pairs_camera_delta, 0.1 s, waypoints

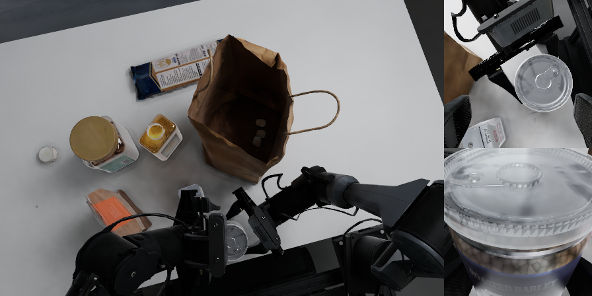R 24 197 695, -75 56 35, -54 -83 15, 70. L -16 155 560, 51 9 86, 1 99 -11, 86. Camera 791, 2 -17 -99

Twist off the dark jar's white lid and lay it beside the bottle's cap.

R: position x=-2 y=+1 z=+0 rotation rx=+0.0 ry=-2.7 rz=-3.2 grip=-13 | L: position x=+7 y=+17 z=+12 rotation rx=-2.7 ry=+0.5 rz=+4.5 grip=+1
